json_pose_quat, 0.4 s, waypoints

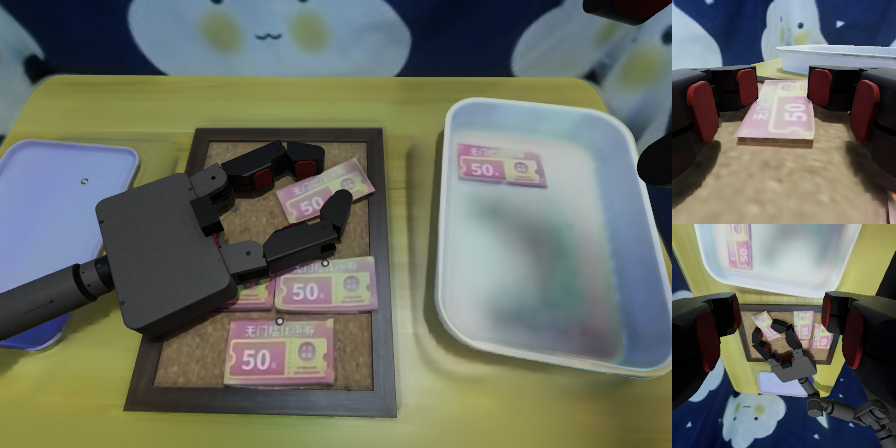R 453 -263 286, 8 25 -97, -100 2 -8, 106. L 541 -59 33, 49 -87 -9, -87 -49 -4, 38. Camera 277 -76 432, 44 3 -90, 1 -100 -2
{"right": {"position": [0.453, -0.263, 0.286], "rotation": [0.118, -0.696, 0.706, 0.059], "gripper": 0.106}, "left": {"position": [0.541, -0.059, 0.033], "rotation": [0.329, 0.630, -0.386, 0.588], "gripper": 0.038}}

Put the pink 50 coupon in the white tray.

{"right": {"position": [0.455, -0.265, 0.286], "rotation": [0.119, -0.697, 0.705, 0.058]}, "left": {"position": [0.542, -0.064, 0.040], "rotation": [0.329, 0.629, -0.387, 0.589], "gripper": 0.028}}
